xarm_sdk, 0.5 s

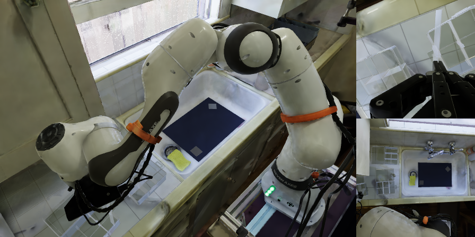R 345 530 150, -4 -10 -99, 30 95 -11, 1. Camera -49 565 868, 51 -46 -73, -67 -74 0
arm.set_servo_cartesian([345.1, 530.0, 150.0, -173.7, -0.5, 162.3])
arm.set_gripper_position(12)

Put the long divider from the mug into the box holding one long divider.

arm.set_servo_cartesian([353.5, 603.4, 140.4, -177.9, 0.0, 160.6])
arm.set_gripper_position(0)
